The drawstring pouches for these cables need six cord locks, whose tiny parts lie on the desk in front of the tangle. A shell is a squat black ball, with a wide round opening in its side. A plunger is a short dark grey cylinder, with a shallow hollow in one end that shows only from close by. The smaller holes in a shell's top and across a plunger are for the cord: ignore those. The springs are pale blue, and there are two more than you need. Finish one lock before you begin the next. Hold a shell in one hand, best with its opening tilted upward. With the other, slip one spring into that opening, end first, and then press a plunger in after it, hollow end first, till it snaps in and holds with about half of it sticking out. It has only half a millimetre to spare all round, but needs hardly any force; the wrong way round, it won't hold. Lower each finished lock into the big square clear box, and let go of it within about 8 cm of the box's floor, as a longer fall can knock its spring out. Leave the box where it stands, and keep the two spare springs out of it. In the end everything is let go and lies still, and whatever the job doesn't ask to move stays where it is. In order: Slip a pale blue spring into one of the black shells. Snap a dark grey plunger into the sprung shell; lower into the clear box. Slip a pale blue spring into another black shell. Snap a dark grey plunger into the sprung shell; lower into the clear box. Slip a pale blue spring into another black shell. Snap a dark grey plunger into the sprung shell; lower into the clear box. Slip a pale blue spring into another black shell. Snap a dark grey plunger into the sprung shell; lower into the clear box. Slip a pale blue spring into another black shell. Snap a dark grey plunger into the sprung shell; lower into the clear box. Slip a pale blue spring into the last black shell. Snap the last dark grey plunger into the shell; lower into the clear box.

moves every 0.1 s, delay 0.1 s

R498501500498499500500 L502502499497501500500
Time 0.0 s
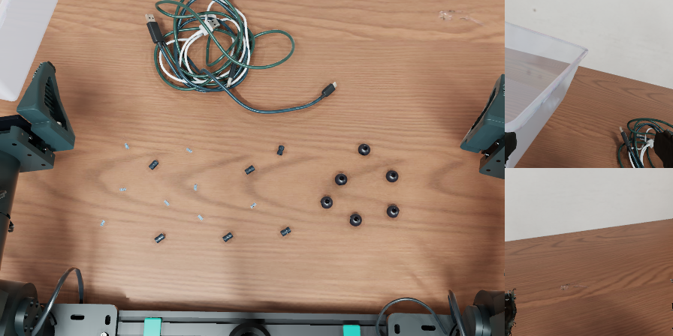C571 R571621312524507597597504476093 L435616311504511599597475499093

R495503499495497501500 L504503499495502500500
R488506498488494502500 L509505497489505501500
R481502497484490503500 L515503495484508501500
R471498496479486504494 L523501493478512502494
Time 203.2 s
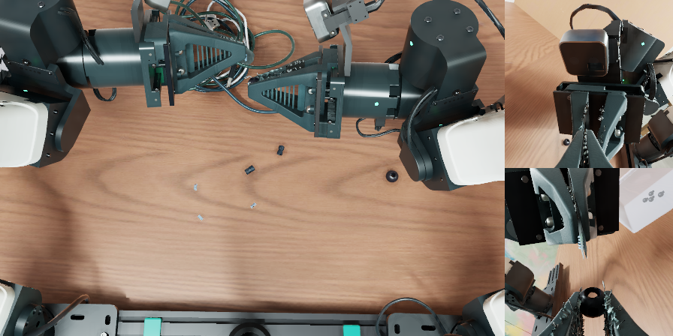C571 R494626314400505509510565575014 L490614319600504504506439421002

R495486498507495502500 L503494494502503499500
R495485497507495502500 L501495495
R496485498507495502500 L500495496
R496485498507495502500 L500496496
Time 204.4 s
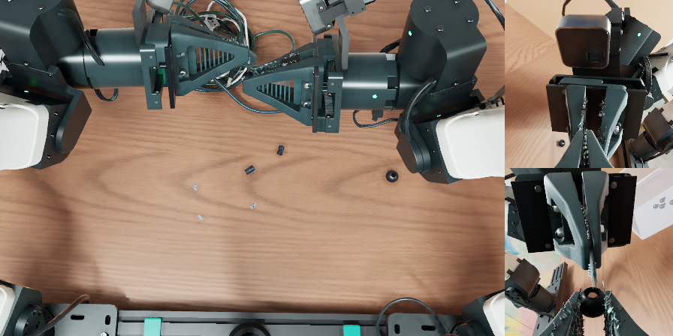C571 R493622313400502504505560580014 L491613317600503502503440420002

hold
hold
hold
L500502499
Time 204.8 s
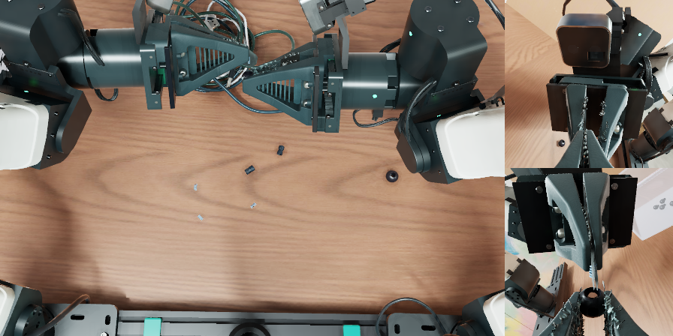C571 R493622313400502504505560580014 L491613317600503502503440420002

L500503497
L500504497
L500505497
L500504498
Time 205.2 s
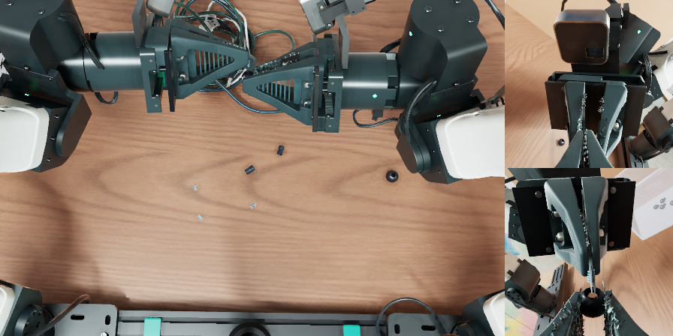C571 R493622313400502504505561579014 L491613317600503502503441420002

L500505498
L500506498
L501507498
L501506499
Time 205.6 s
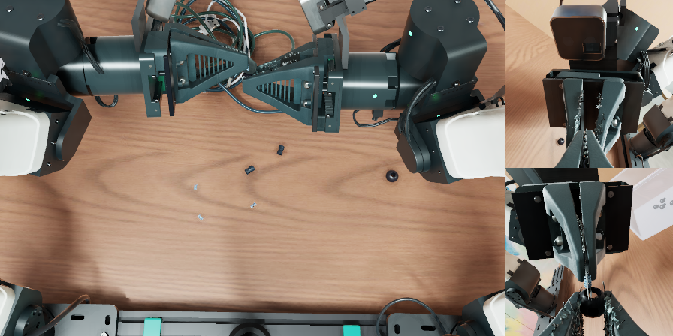C571 R493622313400502504505561579014 L491614316600502501502441419002

L500506500
L500505501
L500505502
L500505502
L500505502
L500505502
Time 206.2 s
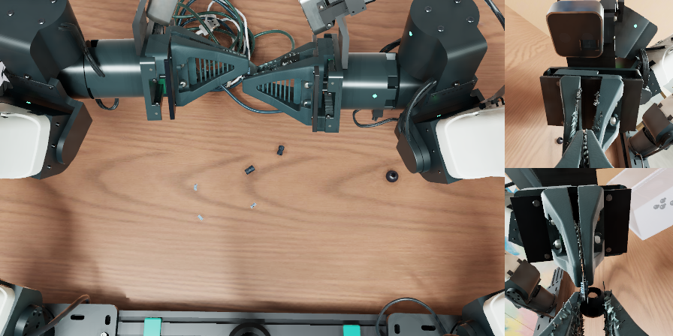C571 R493622313400502504505561579014 L491614315600502501502441419002

L500505502
L500504502
L500503501
L500502501
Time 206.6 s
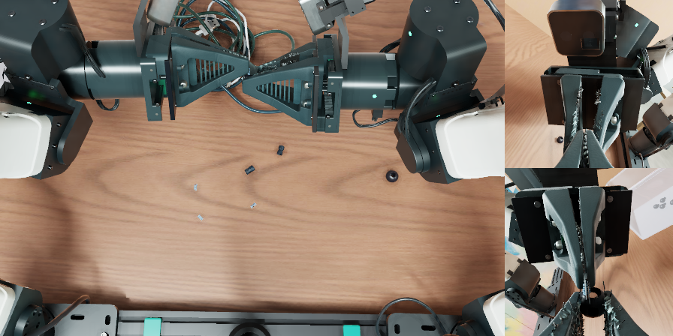C571 R493622313400502504505561579014 L491615315600503501502441419002

L500502500
hold
hold
hold
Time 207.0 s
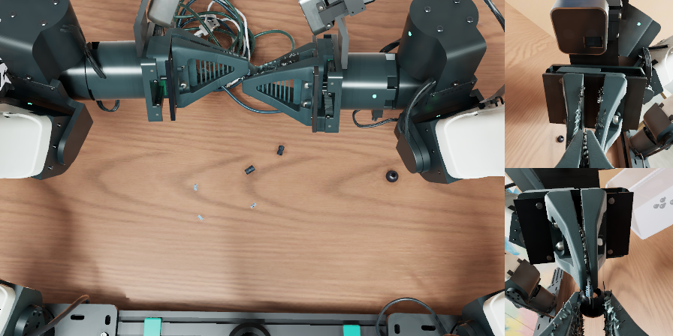C571 R493622313400502504505561579014 L491615315600503501503440420002

L500500500500500500517
L500500500500500500517
L500500500500500500510
hold
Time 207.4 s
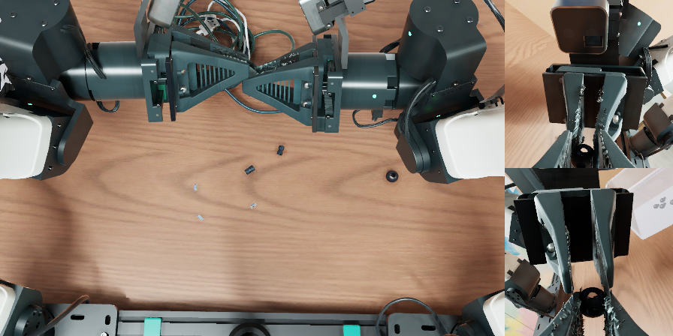C571 R493622313400502504505561579014 L491615315600503501503440420018

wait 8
L500497502
L500495504
R504502501500501500500 L495492505
R507505501500502500500 L491488507
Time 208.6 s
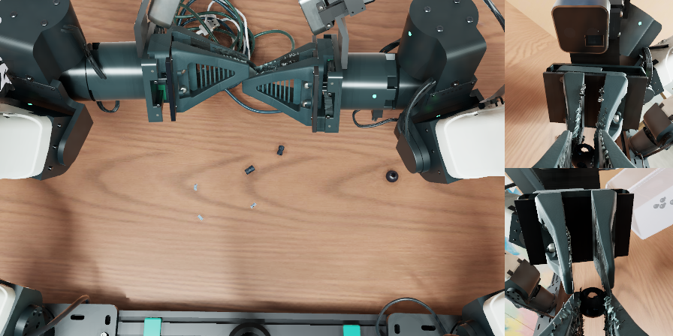C571 R493622313400502504505561579014 L491616315600503502503439421018

R518506509500506500500 L482485506
R529508516499511499500 L474480504504501499500
R538508524497515499500 L478484502504500501508
R541506525497515499500 L487488499504500502508
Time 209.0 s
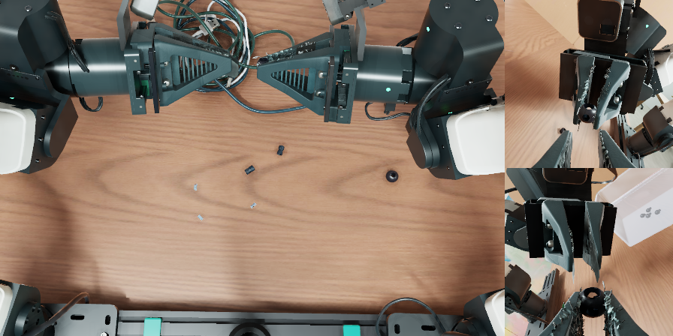C571 R498622318401501512511559580014 L486617317600506505507432427020

R538503524498514499500 L497498499503498506500
R534502522498513499500 L501506501500495510500
R527499517499510500500 L507514503500493518500
R523497516501509500500 L511518505501492524500
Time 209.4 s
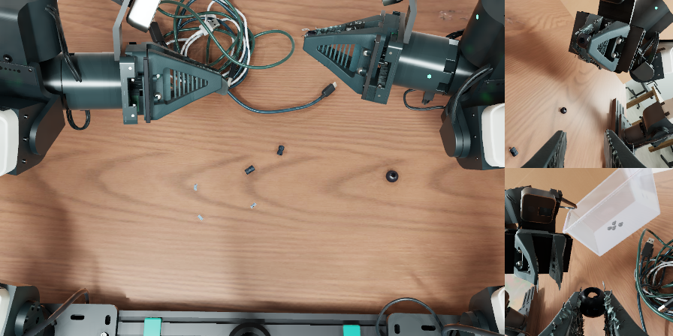C571 R510623327404503528524561575014 L484623315598516506517422440026

R517497512501506500500 L514524506504495533500
R512496510501505500500 L513529508505497540500
R507497506 L511531509508503544500
R505498504 L509534511509506546500
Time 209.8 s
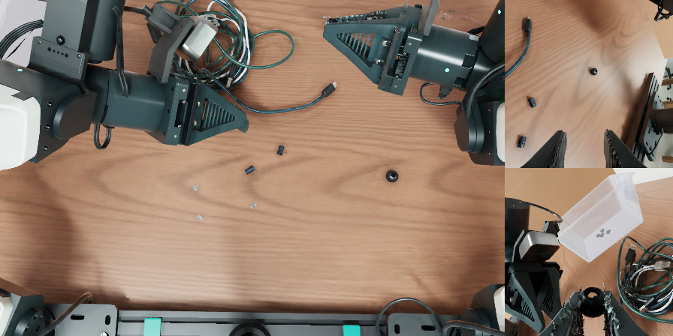C571 R515622330406502534528561574014 L490633309586552501545426450026

R504498503 L505536509510510546500
R504498503 L503535508511513546500
R504498503 L501529510511516541500
R503498502 L501525511511517538500
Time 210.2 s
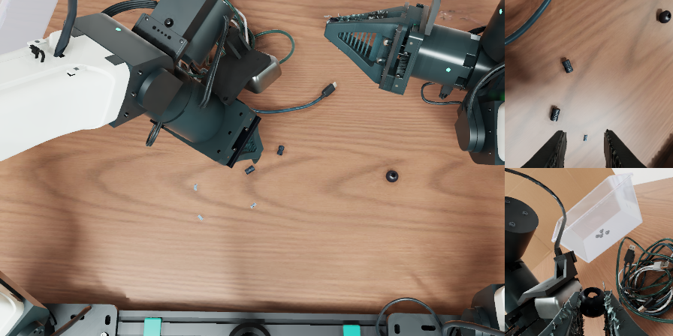C571 R515622330406502534528561574014 L495646306549587491568455441026

R502498502 L500520512511516531500
R501499501 L501517511510516527500
L500513511509513521500
L501511511508512517500
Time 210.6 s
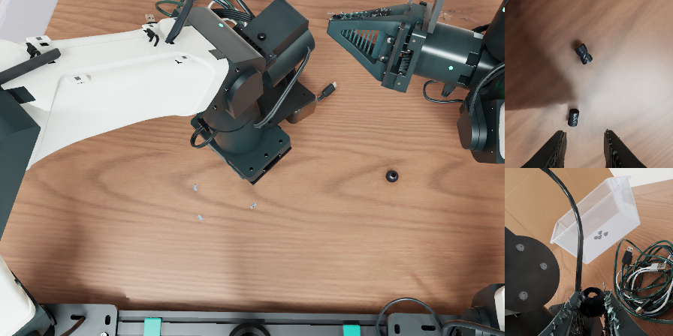C571 R516622331406502535529560574014 L497655305515598490567482428026

L501507510506509511500
L502505510505506507500
L502500509504504503500
L504497508503503501500
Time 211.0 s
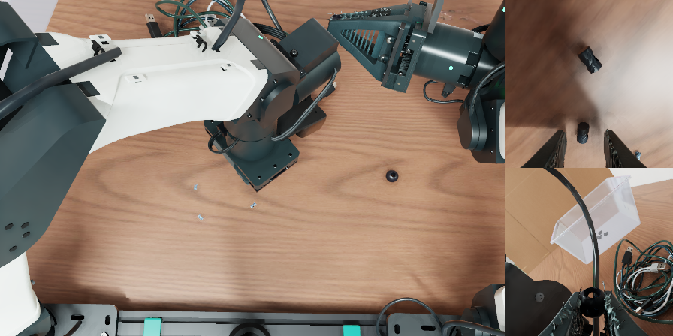C571 R516622331406502535529560574014 L497660305501600493562494422026

L505495507502502500500
L506495507502502499500
L505495506
L505495505
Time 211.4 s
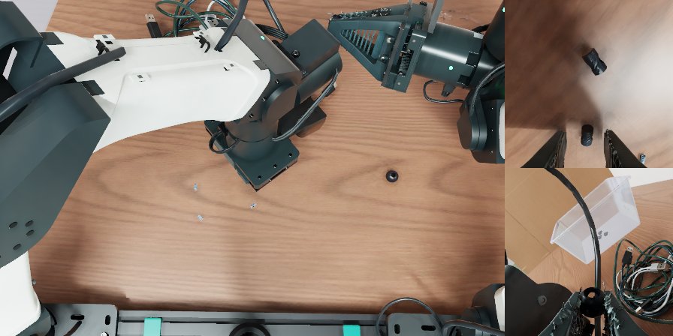C571 R516622331406502535529560574014 L497660305501600494562495422026

L504496505
L502498503
hold
hold
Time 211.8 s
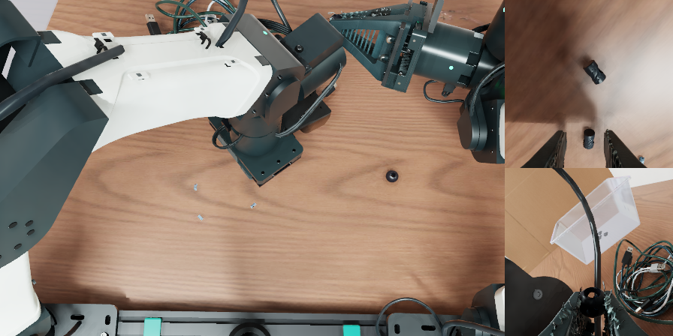C571 R516622331406502535529560574014 L498659307501600496561496421026

hold
L500503499500502500500
L500505497500504500500
L499507496500505501500
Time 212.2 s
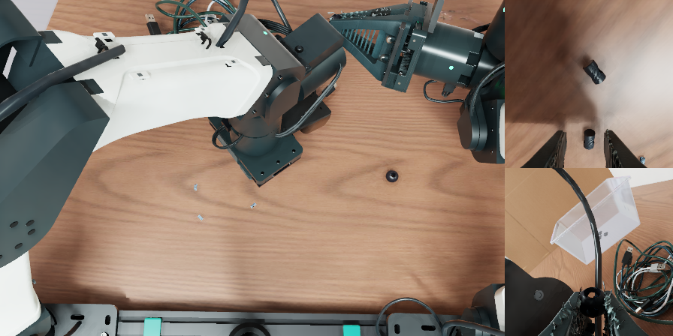C571 R516622331406502535529560574014 L498659307501600495560496420026

L499509496499504501500
L498510496
L498510497
L497509497
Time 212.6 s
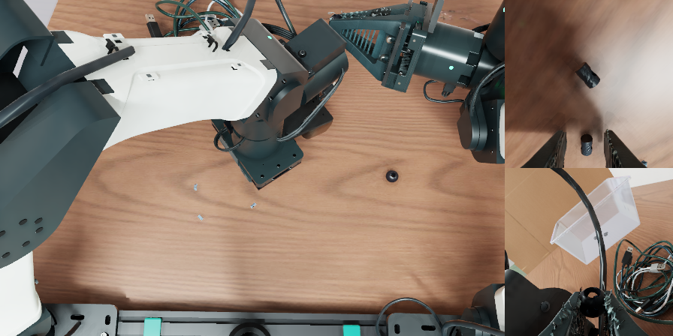C571 R516622331406502535529560574014 L498661306500600495557496418026

L497508496
L496507495
L495506495
L495506495
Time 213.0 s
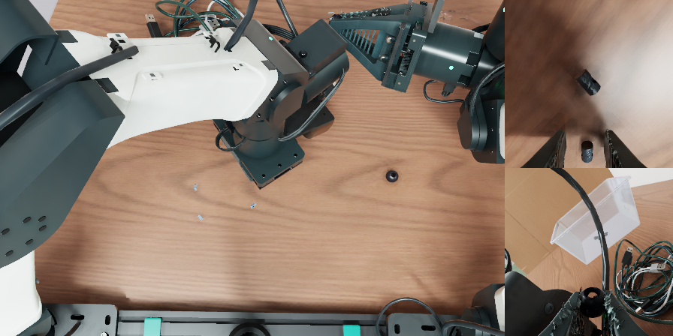C571 R516622331406502535529560574014 L498661307501600495557496418026

L496506495
L496505496
L498503497
L499501498
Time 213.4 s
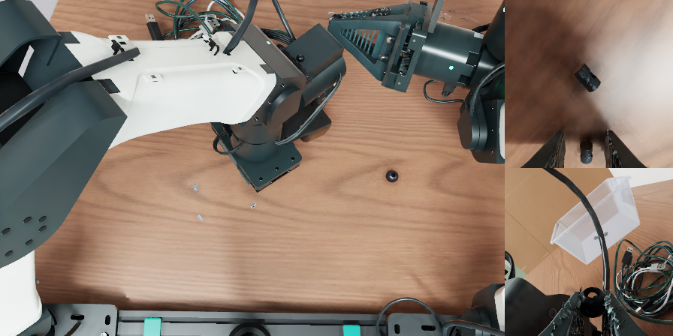C571 R516622331406502535529560574014 L498662306500600495556496418026

L499501498
hold
L499501499
L499501499
L499501498
L499501498
L499501499
L499501498
L499501498
L500501499500500500494
L501500500500500500494
L500501499499500500489
L500501499499500500489
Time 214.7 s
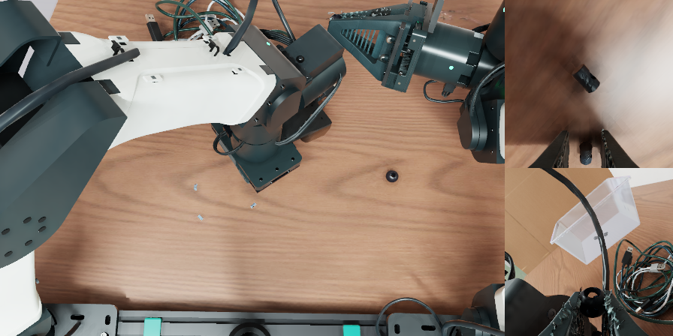C571 R516622331406502535529560574014 L498662306500600495556496418018

L500501500499500500491
L500500500500500500494
L500501500500500500495
L500500500500500500495
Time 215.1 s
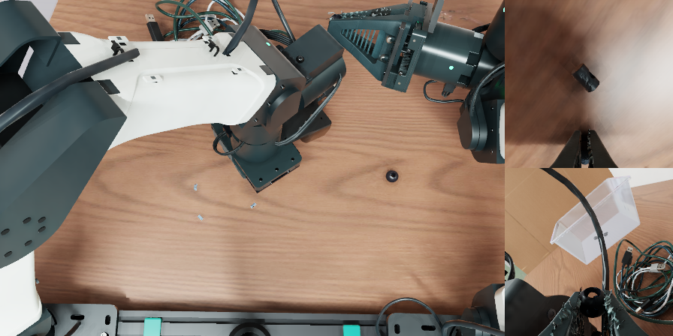C571 R516622331406502535529560574014 L498662306500600495556496417006

L501495501499499499500
L501489503499498498500
R497500497500498500500 L499477509498492491504
R493501493500497500500 L499464515497487483500
R483502484500493500500 L495451523497478472500
R474504476500489500500 L491441525497474464500
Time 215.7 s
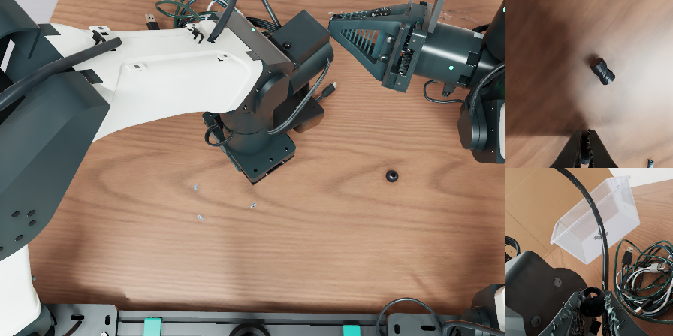C571 R516622331406502534529560574014 L496659308507599492562489422006

R464506466499484500500 L488441524497472458500
R460508460499483500500 L487442523497473455500
R462506462500483500500 L484442520497476453500
R466505465500485500500 L482439519498478451500
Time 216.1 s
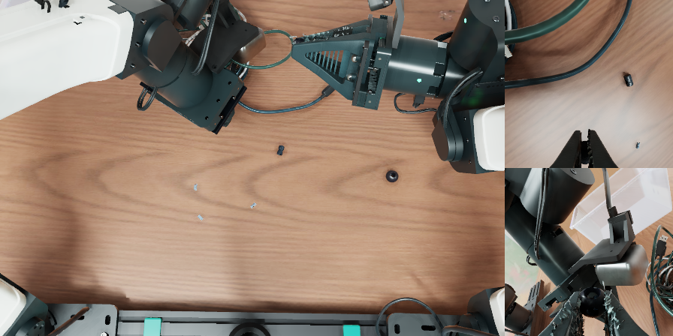C571 R504623322402502520518561578014 L487645319546589500573462444006

R472503474500488500500 L480435518502483449500
R476501479500490500500 L479431516504487448500
R483499487499493500500 L481430511507494451500
R488497493500495500500 L483430505509500454500
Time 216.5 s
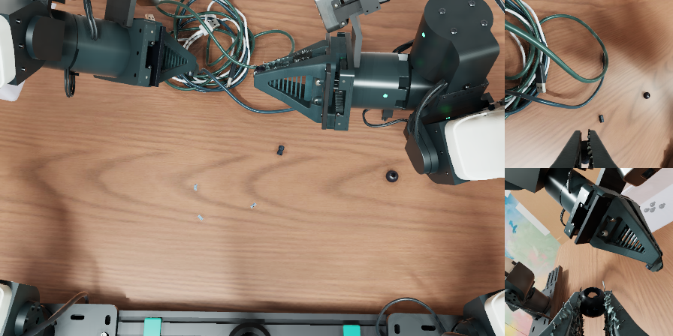C571 R495623315400502508507561579014 L475631329580557519559432457006

R492497497500497500500 L491437497508506461500
R494496499 L496444490507510468500
R495497499 L507454482504514476500
R495497499 L514463478502515482500
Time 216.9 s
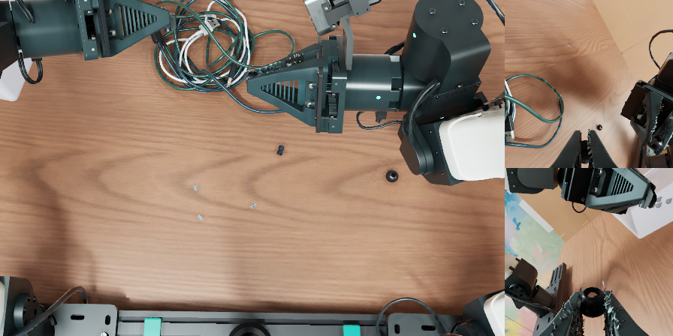C571 R494623314400503506506562578014 L470618332594523523532421448006

R495497499 L529474473500517488500
R496497499 L541482469498519493500
R497498499 L547488468497518495500
R498499499 L544491474499514497500
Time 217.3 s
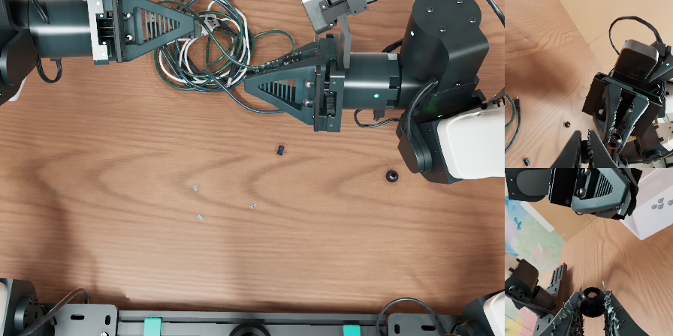C571 R493622314400502505505561579014 L479614326599513508515420442006

L533495482497509498500
L524499489495504499500
L514501497496500499500
L508501499495499500500
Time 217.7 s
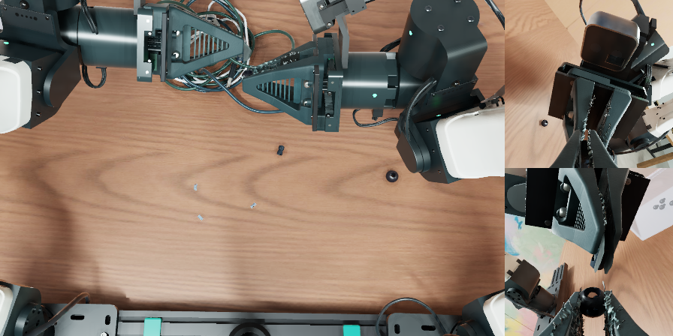C571 R493622314400502504505561579014 L490613320599510496505421439006

L504500501495498500500
L502498501497498500500
L501497501
L500497500
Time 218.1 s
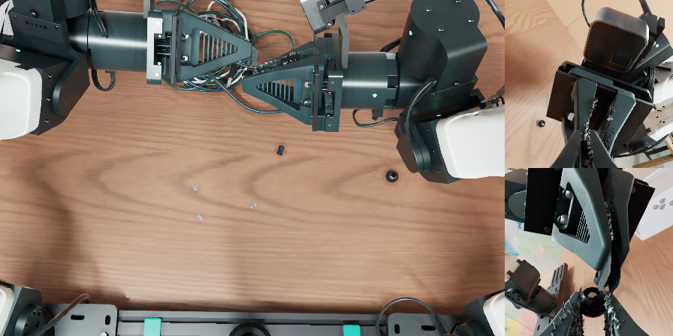C571 R493622314400502504505561579014 L492614320599510496506419442006

L500496500
L500496500
L500496500
L500496500
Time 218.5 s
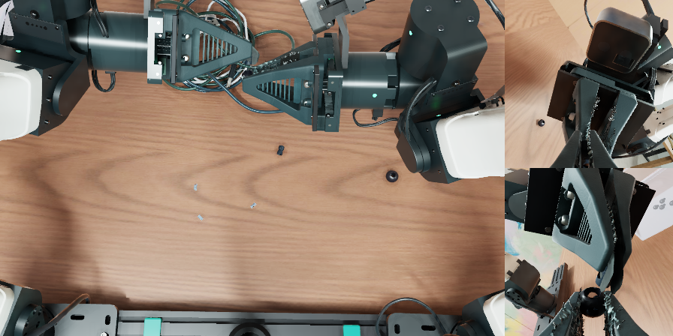C571 R493622314400502504505561579014 L492614320599510497507418444006

L500496500
L500496500
L500496500
L500496500
L500496500
L500496500
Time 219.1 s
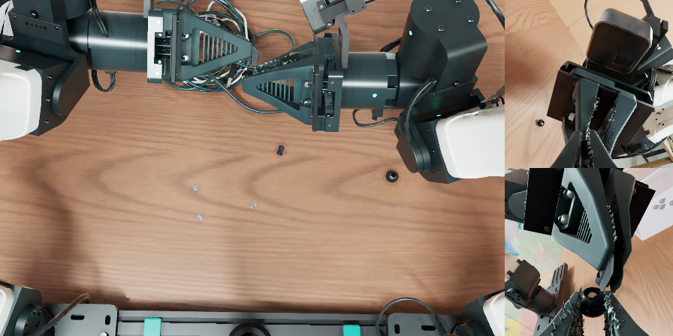C571 R493622314400502504505561579014 L492614320599510497507417444006

L500498500
hold
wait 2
L500500499489499500500
L500502498478498499500
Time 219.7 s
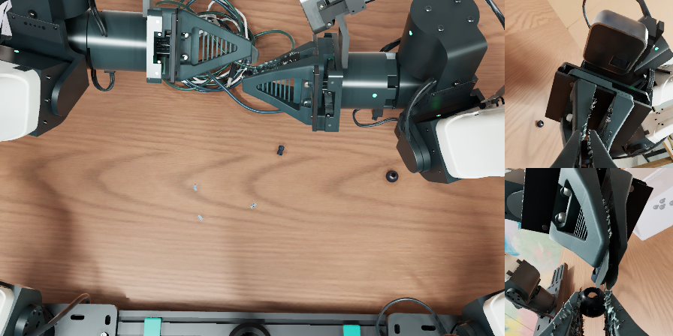C571 R493622314400502504505561579014 L492613320599510497507417444006

L500503497475497499500
L500504496476498499500
L500506495483499500500
L500506495490499500500
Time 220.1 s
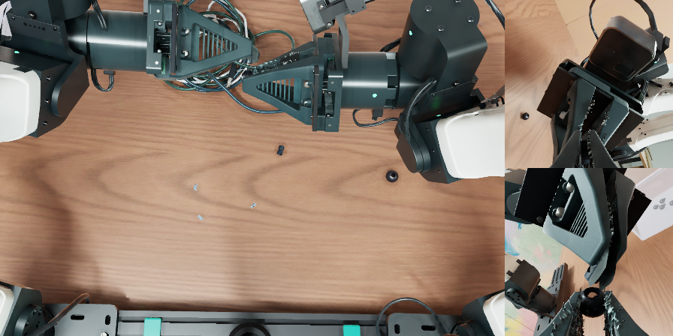C571 R493622314400502504505561579014 L492613320600509498508408461006

L500507495494500500500
L499507495496500500500
L499506496
L499507496
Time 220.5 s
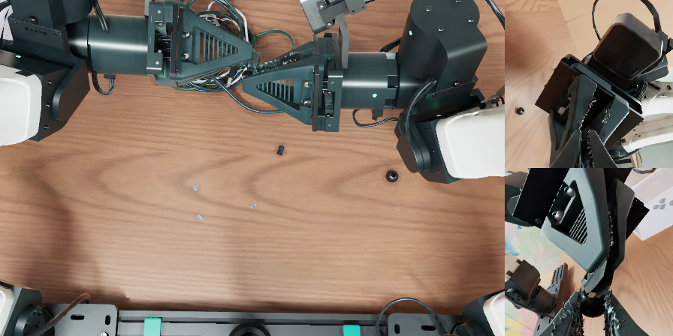C571 R493622314400502504505561579014 L492614319600509498508406466006

L500506496
L500507496
L500506497
L499506498
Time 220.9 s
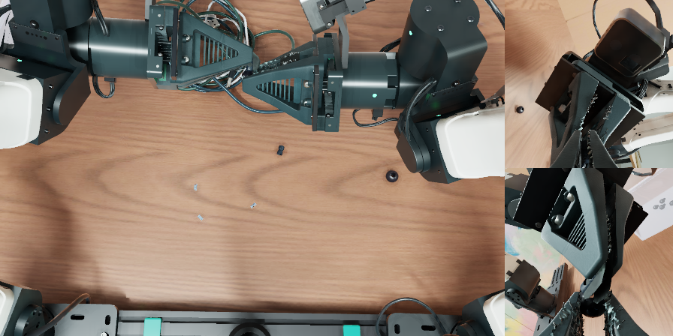C571 R493622314400502504505561579014 L492614318600509497507406466006

L499505498
L499505498
L499505498
L500503499
L500503499
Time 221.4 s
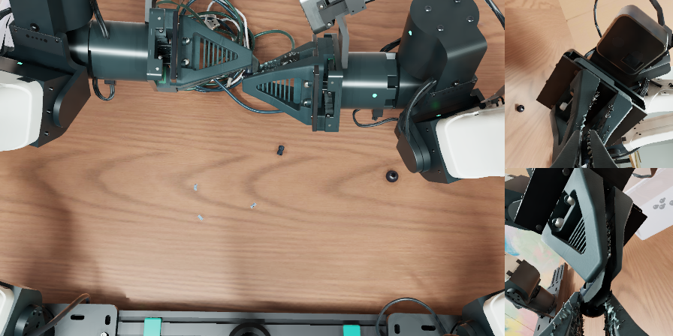C571 R493622314400502504505561579014 L492615318600509497507406467006

L500503499
L500503499
L500503500
L500502500
L500502500
L500502500
L500502500
L500502500
L500502500
L500502500
L499503501
L498503502
L498504503
L499504503
L499503502501500500500
L499502502503501500500
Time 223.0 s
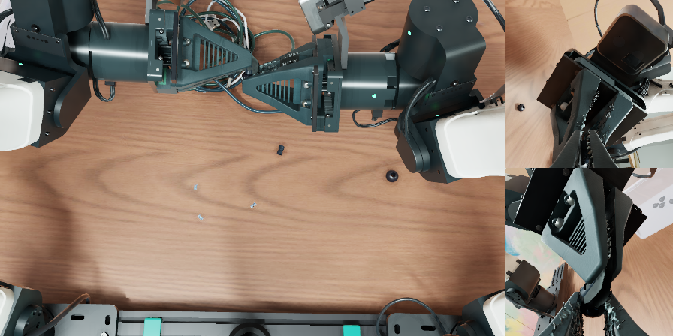C571 R493622314400502504505561579014 L492615318600509497508406468006

L499502501510501500500
L500502501516502501500
L500502500520503501500
L499501500523503501500
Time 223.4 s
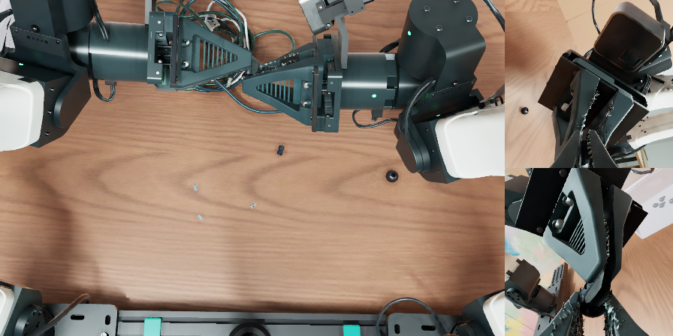C571 R493622314400503504505562579014 L492616318600509497507409460006

L499500500525503501500
L499499499526503501500
L499499499525502501500
L500500499524502501500
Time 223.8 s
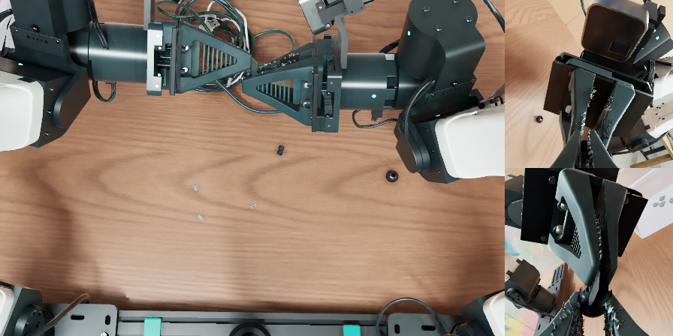C571 R493623314400503504505562578014 L492615317599510496505420441006

L500500498522502501500
L500501497521502501500
L500501497517501501500
L500500498514500501500
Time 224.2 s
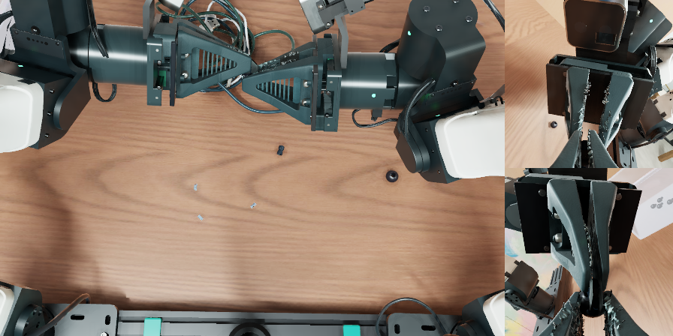C571 R493623314400503505506562579014 L492616317599510495503432426006

L500500499509500500500
L500500499506499500500
L500500499504499500500
hold
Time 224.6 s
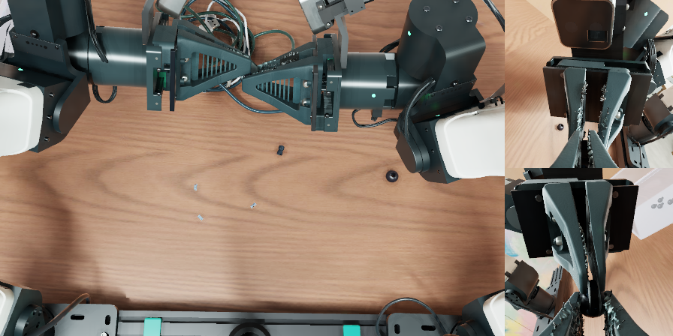C571 R493622314400503505506561579014 L492616316599510495502438421006

hold
hold
hold
hold
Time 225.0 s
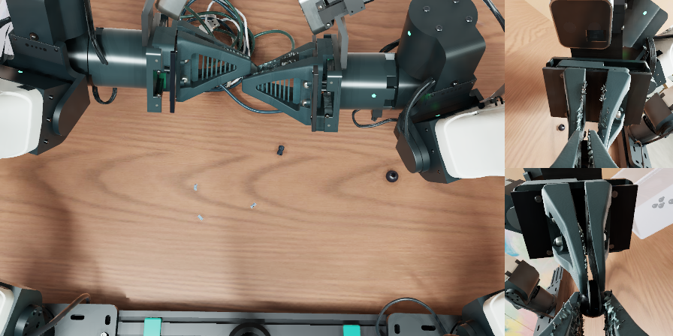C571 R493622314400503505505561579014 L492616316599510496503440420006

hold
hold
R500500500500500500516
R500500500500500500516 L500499500
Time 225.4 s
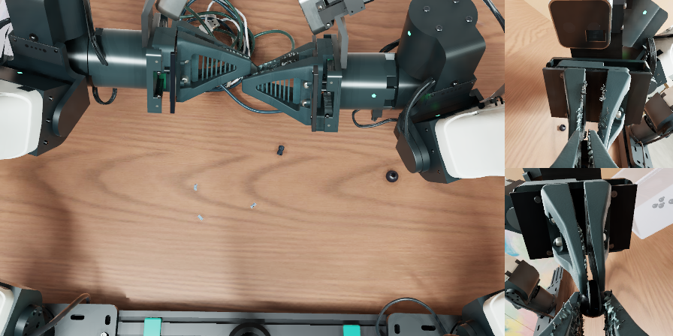C571 R493622314400502505505561579017 L492616316599511496503440420006

R500500500500500500510 L500498501
R500506501 L500494503
R501509499497500499500 L500491504
R501511498 L499488505
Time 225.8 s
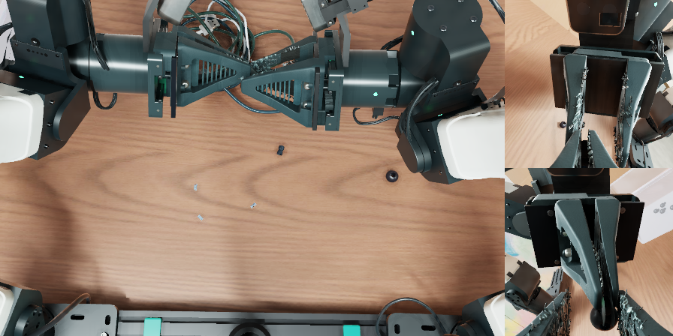C571 R493620314400501505505559581029 L491617315599511496504439421006

R505514497497501499500 L496485507
R510517496497501498500 L494483509503500499500
R518519501496504498500 L484481516504497499500
R525519507495507498500 L474479523506493498500
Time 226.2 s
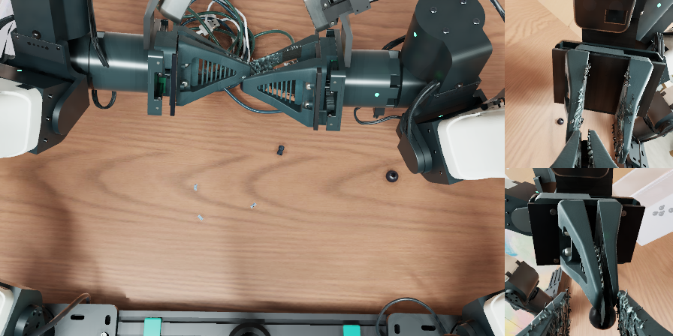C571 R494621314400501506505558581029 L491617316599513496505435424006

R527520508491510497500 L467477527508488500500
R525522505487512495500 L465479527506484503500
R525524501481516492506 L458481530506477510500
R526522501480520490506 L452482536507470516500
